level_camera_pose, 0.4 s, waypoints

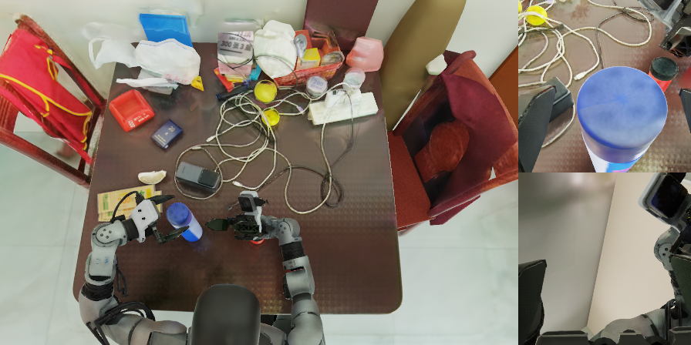R -84 848 185, -66 -74 -13, -75 63 20, 81. L -195 879 224, 80 42 43, 47 2 -88, 80. Camera 1108, 0 94 35, 100 0 0
R479712296434426487425563520081 L451720306580542543547502412080

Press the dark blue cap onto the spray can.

R479712296434426487425563520082 L450715305580542543547500412081
